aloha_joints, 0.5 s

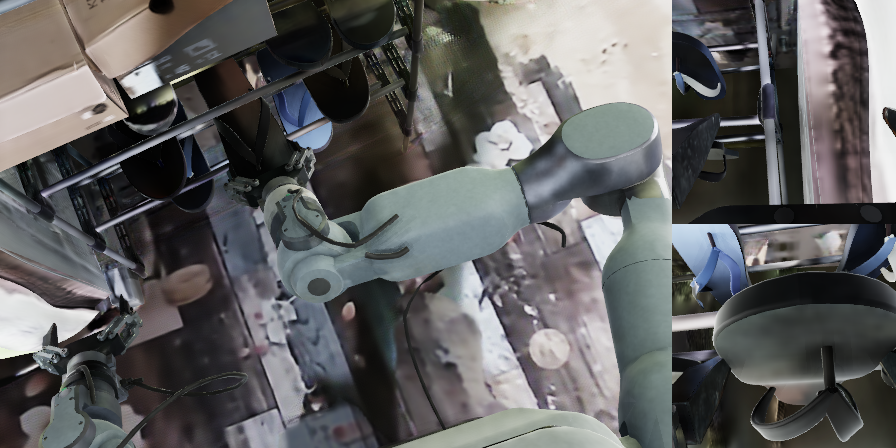R joints 2 71 -69 102 -78 -2 -76, 528 57 325, 75 10 -65, -13 99 1, 91. L joints 39 4 44 -132 90 9 43, 376 360 321, 71 8 -70, -11 99 0, 101. Camera 159 53 1339, 22 -7 -97, -31 -95 0
[0.676, 0.068, 0.768, -2.296, 1.578, 0.159, 0.753, 1.00, 0.034, 1.244, -1.196, 1.788, -1.357, -0.043, -1.333, 0.90]

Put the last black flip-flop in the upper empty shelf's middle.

[0.676, 0.068, 0.768, -2.296, 1.578, 0.159, 0.753, 1.00, 0.059, 1.301, -1.164, 1.617, -1.305, 0.011, -1.244, 0.49]
